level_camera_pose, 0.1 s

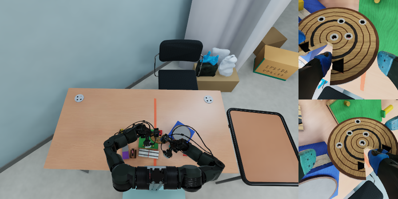R 113 1177 340, -44 84 32, -73 -54 41, 73. L 26 1186 397, 45 89 9, -89 44 7, 63. Camera 1320, 0 86 51, 100 0 0
R528794335456584532427446541073 L507796349545589509411544507063

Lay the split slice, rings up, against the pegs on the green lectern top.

R528794336456584533426446540073 L507796349545589509411545506022
